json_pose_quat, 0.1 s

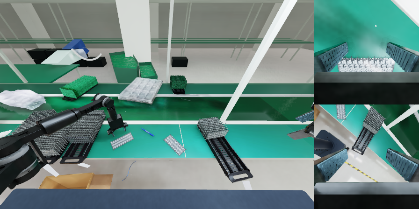R 353 -494 438, 30 0 -95, 62 -76 20, 84. L 634 311 16, 12 8 -99, 56 -83 0, 84. Base. Camera 107 1 750, 77 0 -63, 0 -100 0
{"right": {"position": [0.353, -0.494, 0.438], "rotation": [0.054, 0.926, 0.345, 0.144], "gripper": 0.084}, "left": {"position": [0.634, 0.311, 0.016], "rotation": [0.023, -0.954, -0.291, -0.069], "gripper": 0.084}, "base": [0.000, 0.000, 0.000]}

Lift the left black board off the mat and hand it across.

{"left": {"position": [0.635, 0.313, 0.012], "rotation": [0.026, -0.953, -0.292, -0.073]}}
